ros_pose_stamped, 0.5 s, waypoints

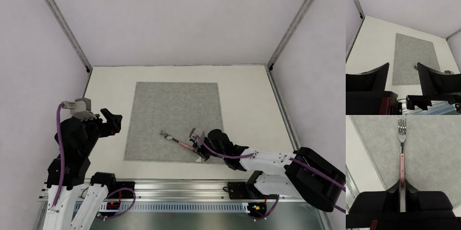R 182 -71 20, 38 70 -60, 88 -47 1, 10. L 221 273 260, 95 -10 -30, -1 -96 29, 82. Camera -115 15 852, 51 2 -86, 1 -100 -2
right_pose: {position: {x: 0.1816, y: -0.0705, z: 0.0204}, orientation: {x: -0.767, y: -0.462, z: -0.384, w: 0.224}}
right_gripper: {position: 0.0103}
left_pose: {position: {x: 0.2206, y: 0.2733, z: 0.2605}, orientation: {x: 0.802, y: 0.081, z: 0.579, w: 0.122}}
left_gripper: {position: 0.0824}

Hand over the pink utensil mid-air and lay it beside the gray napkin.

right_pose: {position: {x: 0.1787, y: -0.0795, z: 0.0647}, orientation: {x: -0.780, y: -0.465, z: -0.357, w: 0.217}}
right_gripper: {position: 0.0000}
left_pose: {position: {x: 0.2376, y: 0.2395, z: 0.2539}, orientation: {x: 0.810, y: -0.011, z: 0.564, w: 0.163}}
